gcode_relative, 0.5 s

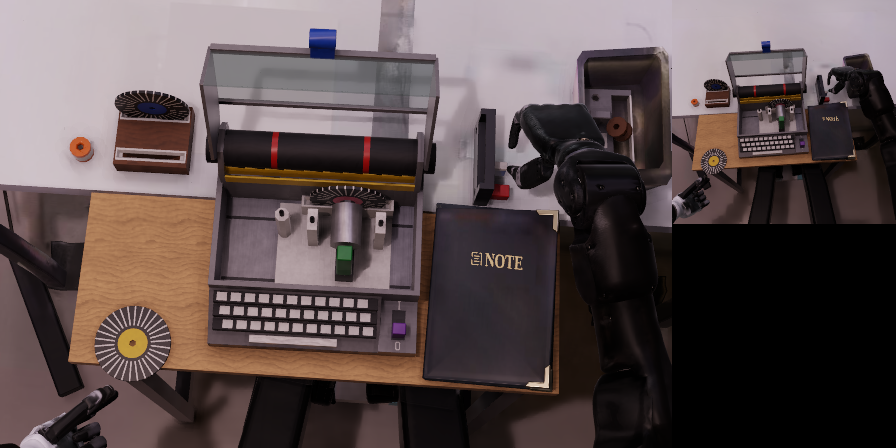R 596 -248 65, -1 53 -85, 99 -8 -6, 24, tips -28 91 161, -33 138 175, -34 100 113, -51 109 108, -69 116 101. L 325 238 3, 68 -73 -9, 4 15 -99, 16, tips -11 113 151, -9 160 146, 8 124 97, 22 122 94, 44 125 93. Camera 157 -28 1267, 28 -1 -96, -2 -100 0

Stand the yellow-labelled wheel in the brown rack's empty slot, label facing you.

T1 G91 G1 X0.0 Y0.0 Z0.0 A0.0 B0.0 C0.0 S21.4
T2 G91 G1 X3.4 Y-5.5 Z-3.7 A0.6 B4.1 C4.1 S22.0
